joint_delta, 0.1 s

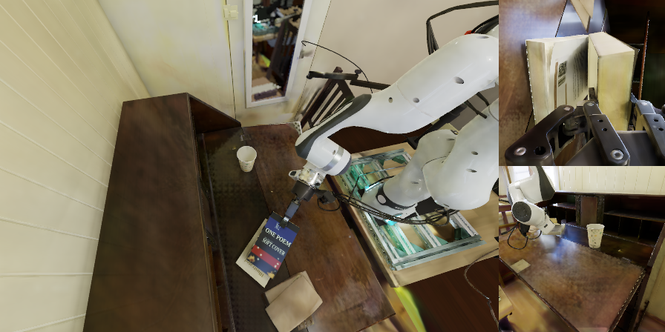R joints -29 7 6 -155 108 117 -71, 476 5 96, 70 62 -35, 27 22 94, 30. Camera 637 126 746, -13 -51 -85, -97 23 1

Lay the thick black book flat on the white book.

R500515504509519491480483
